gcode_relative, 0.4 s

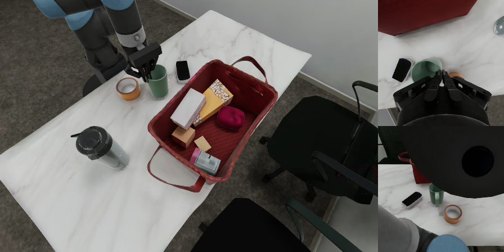R 352 1 123, 2 1 -100, -16 -99 -2, 5. Camera 770 -222 603, -31 33 -89, 74 67 -1

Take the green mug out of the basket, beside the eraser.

G91 G1 X0.8 Y0.1 Z-2.2 A0.1 B0.0 C0.0 S0.2
